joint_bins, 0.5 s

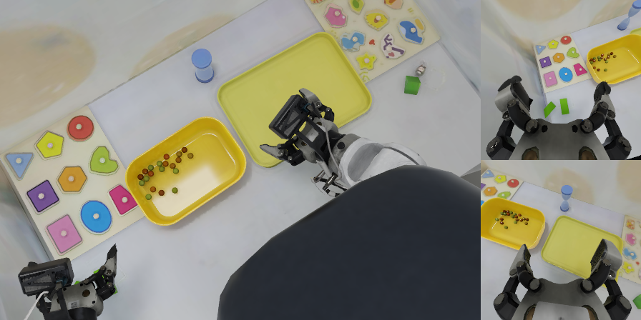R joints -115 -64 81 -136 -80 5 40, 354 -172 150, 82 25 -52, 33 -94 8, 120. L joints 126 -69 -100 -136 71 -11 -31, 342 263 179, 84 -23 -50, -31 -94 -9, 120. Camera 191 24 1025, 16 -10 -98, -55 -84 0

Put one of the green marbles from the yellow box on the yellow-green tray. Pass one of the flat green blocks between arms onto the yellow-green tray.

176 121 92 140 119 118 190 101 119 155 117 135 109 107 95 116
